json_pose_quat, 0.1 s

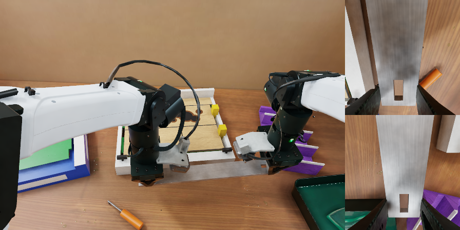R 328 -236 102, 1 -2 -100, 99 15 0, 42. L 283 63 96, 2 -1 -100, -99 -15 -2, 42. Camera -19 8 590, 72 0 -69, 3 -100 3
{"right": {"position": [0.328, -0.236, 0.102], "rotation": [0.010, 0.654, 0.757, -0.006], "gripper": 0.042}, "left": {"position": [0.283, 0.063, 0.096], "rotation": [0.004, -0.759, 0.651, -0.009], "gripper": 0.042}}

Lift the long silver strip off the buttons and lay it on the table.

{"right": {"position": [0.315, -0.245, 0.085], "rotation": [-0.003, 0.654, 0.757, 0.001], "gripper": 0.031}, "left": {"position": [0.269, 0.055, 0.084], "rotation": [-0.003, -0.758, 0.652, -0.017], "gripper": 0.031}}
